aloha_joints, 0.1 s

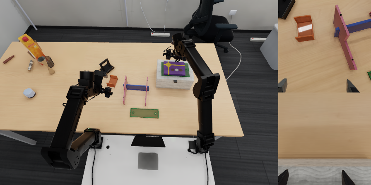R joints 18 130 131 -57 11 16, 550 -173 146, 53 -2 -85, -5 -100 -1, 59. L joints -2 52 54 -49 11 13, 262 260 190, 62 -21 -76, -33 -94 0, 66. Camera -189 31 905, 51 3 -86, 4 -100 -2
[-0.034, 0.913, 0.937, -0.854, 0.188, 0.225, 0.75, 0.319, 2.274, 2.283, -0.991, 0.200, 0.278, 0.67]

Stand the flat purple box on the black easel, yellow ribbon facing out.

[-0.034, 0.913, 0.937, -0.854, 0.188, 0.225, 0.76, 0.317, 2.292, 2.251, -0.981, 0.189, 0.283, 0.69]
